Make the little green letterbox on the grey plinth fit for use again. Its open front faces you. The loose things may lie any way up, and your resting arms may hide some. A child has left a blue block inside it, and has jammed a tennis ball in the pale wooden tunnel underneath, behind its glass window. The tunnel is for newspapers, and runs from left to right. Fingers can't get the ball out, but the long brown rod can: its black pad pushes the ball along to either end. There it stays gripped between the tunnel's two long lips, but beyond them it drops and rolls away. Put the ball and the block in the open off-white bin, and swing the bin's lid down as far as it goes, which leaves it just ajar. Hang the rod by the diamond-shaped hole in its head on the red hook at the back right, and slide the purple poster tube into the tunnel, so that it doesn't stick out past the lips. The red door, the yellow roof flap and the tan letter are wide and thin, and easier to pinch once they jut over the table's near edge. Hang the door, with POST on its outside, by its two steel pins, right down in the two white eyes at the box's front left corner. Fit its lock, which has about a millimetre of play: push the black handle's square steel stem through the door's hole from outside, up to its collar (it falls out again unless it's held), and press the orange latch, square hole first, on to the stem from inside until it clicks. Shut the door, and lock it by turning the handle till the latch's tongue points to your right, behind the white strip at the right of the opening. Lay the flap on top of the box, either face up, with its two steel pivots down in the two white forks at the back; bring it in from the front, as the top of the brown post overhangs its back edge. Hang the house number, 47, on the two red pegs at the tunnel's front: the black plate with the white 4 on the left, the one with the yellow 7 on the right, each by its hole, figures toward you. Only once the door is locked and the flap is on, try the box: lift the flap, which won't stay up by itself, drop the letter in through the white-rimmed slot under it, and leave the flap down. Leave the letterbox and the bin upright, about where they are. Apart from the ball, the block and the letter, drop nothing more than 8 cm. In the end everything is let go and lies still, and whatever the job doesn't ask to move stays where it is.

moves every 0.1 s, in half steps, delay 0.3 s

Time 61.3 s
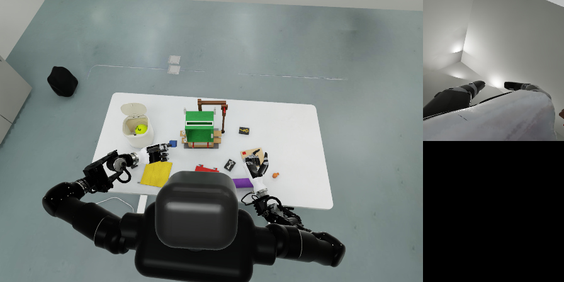C562 R551747369552478582425533557027e594729265 L452747378589469533507582557034e371701304

L485498502512508516490
L486496503511506515490
L486496506509504514490
L487498505508504512490
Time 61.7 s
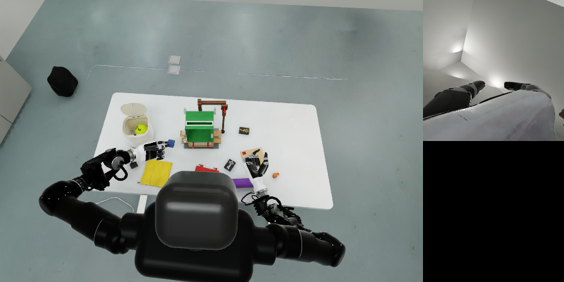C562 R551747369552478582425533557027e594729265 L449746379595479525500576564034e370698304

L489498503508504512490
L489498503508504512490
L490498502509504511490
L489498503509504511490
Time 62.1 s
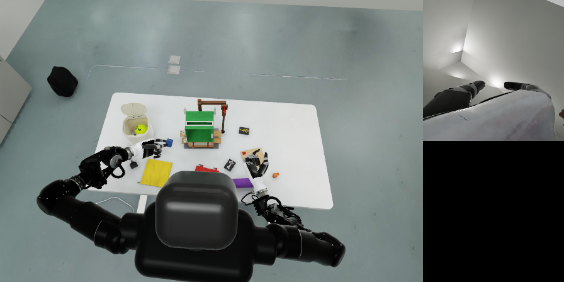C562 R551747369552478582425533557027e594729265 L447746379597486519496572570034e370696304

L490498502503502508490
L492498503503502508490
L492498503508504510490
L489498503509504511490
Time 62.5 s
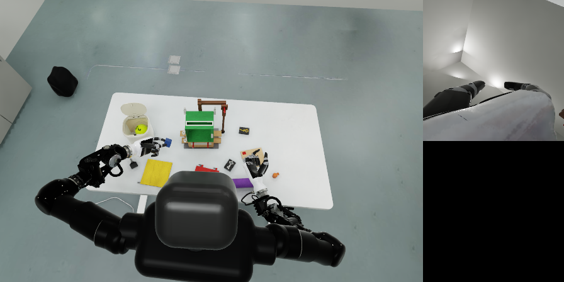C562 R551747369552478582425533557027e594729265 L446745380599493516493567574034e370694304

L490498502508504512490
L490498502506504511490
L492498503506502508490
L493500502
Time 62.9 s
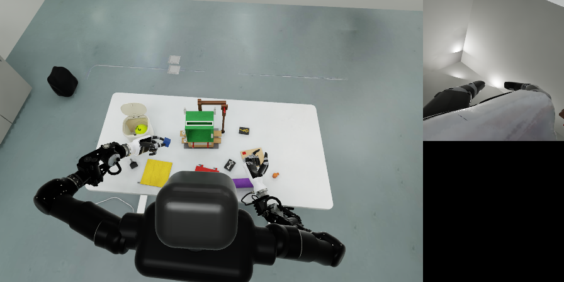C562 R551747369552478582425533557027e594729265 L444745380599499512491563577034e369693304

hold
hold
hold
L489498503508506515490
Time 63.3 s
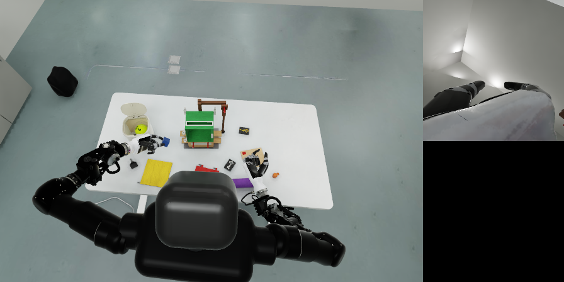C562 R551747369552478582425533557027e594729265 L443745380599504510489560579034e369692304

L480496507517512526490
L479490511520512529490
L479492508518512530490
L481490509518514530490
L479490511520514529490
L482490511520514529490
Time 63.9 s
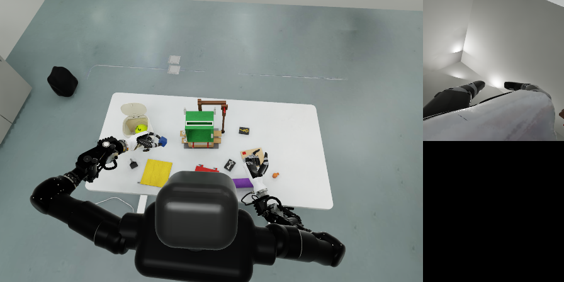C562 R551747369552478582425533557027e594729265 L440745381598522504486548587034e369689304

L483492509517514529490
L482492511515514530490
L481492512517514532490
L484492512517514529490
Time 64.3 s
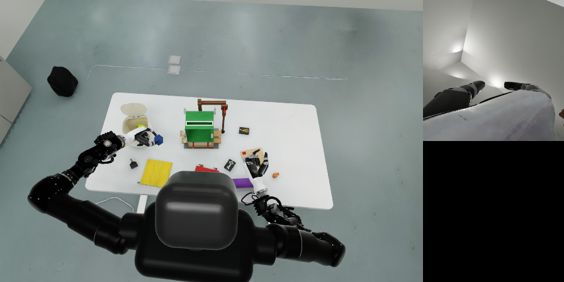C562 R551747369552478582425533557027e594729265 L435745383590543499486532594034e369687304

L485494511515516530490
L481494512515516530490
L484492515515514530490
L486496512514514532490
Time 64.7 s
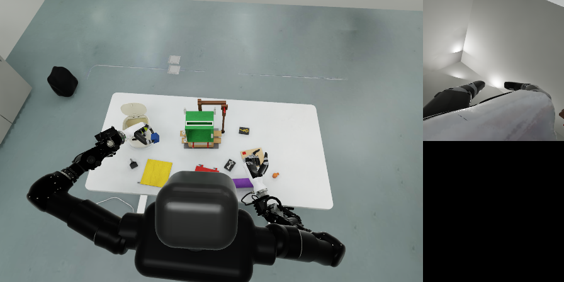C562 R551747369552478582425533557027e594729265 L431744386577563496491517598034e370685305

L491498510513516531490
L488496513513516531490
L486494515513516531490
L486496515513516531490
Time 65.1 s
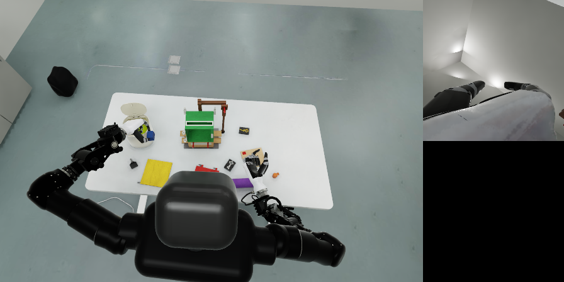C562 R551747369552478582425533557027e594729265 L426744388559581497499505600034e371683307

L488500513513516531490
L489500515511516532490
L489498515511516532490e511488515
L491498516511514532490e511488515
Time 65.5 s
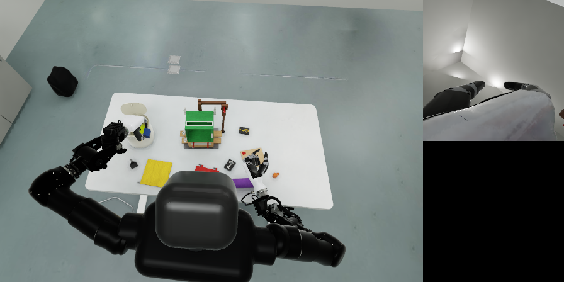C562 R551747369552478582425533557027e594729265 L421744392538593500510496599034e372682309

L492488520513516531490
L491496516511516532490
L488500516510514534490
L491500516510514534490
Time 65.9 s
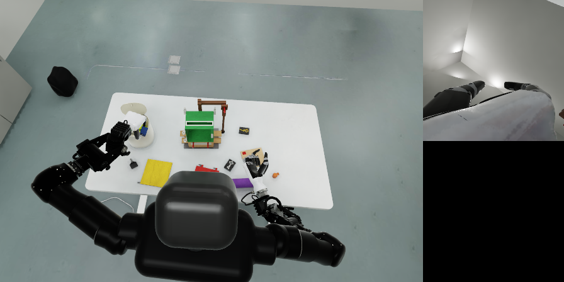C562 R551747369552478582425533557027e594729265 L417744395514599505523492597034e374681311

L491498516510514534490
L489502515508514532490
L488504516508514532490
L488502516510512534490
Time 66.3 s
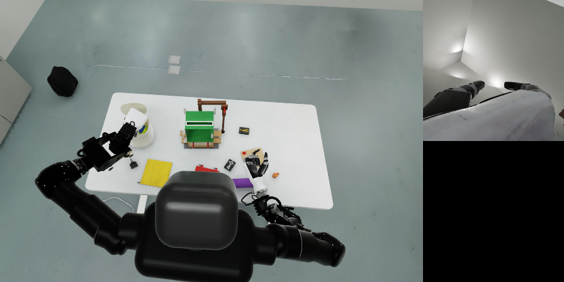C562 R551747369552478582425533557027e594729265 L413744398489599513535492593034e376681314

L489498517510512534490
L491502516507514534490
L486506515507512534490
L493504510505506518490
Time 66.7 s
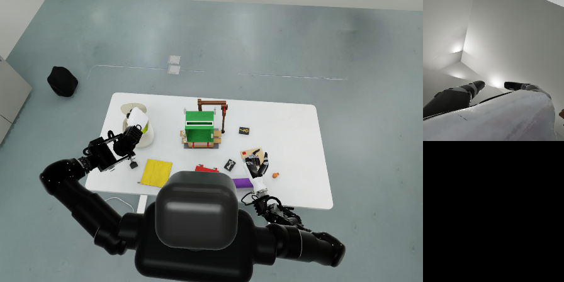C562 R551747369552478582425533557027e594729265 L409744402466592522546496589034e378681317

L495502509505506515490
L488502513507508525490e506514508
L491506513507508525490e508516510
L493514507504508522490
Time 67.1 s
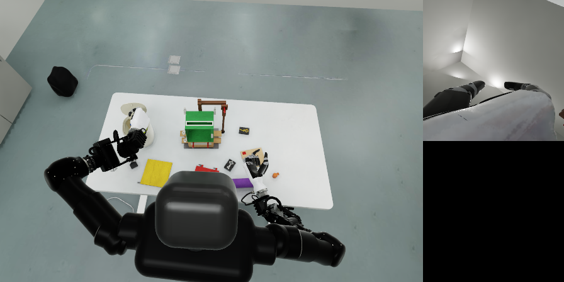C562 R551747369552478582425533557027e594729265 L407745404451582529553502585034e380682319

L497514503503504514490
L500514503
L500518500
L499516499499500501490
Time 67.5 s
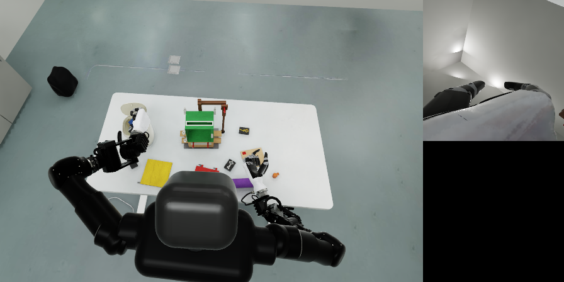C562 R551747369552478582425533557027e594729265 L405745407440571536557507582034e381684321

L500514500
L499514501
L499512501501502501490
L500512500e507496507
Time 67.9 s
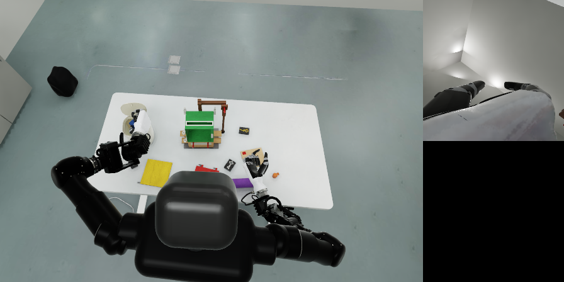C562 R551747369552478582425533557027e594729265 L405748407439570536557507582034e382685322

L500510500e507496507
L505500507
L502504504
L500508500
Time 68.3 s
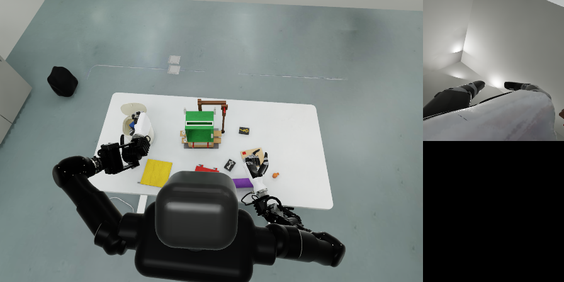C562 R551747369552478582425533557027e594729265 L404751407438570537558508581034e383685322

L500510500
L500510500
L500512500
L500512500
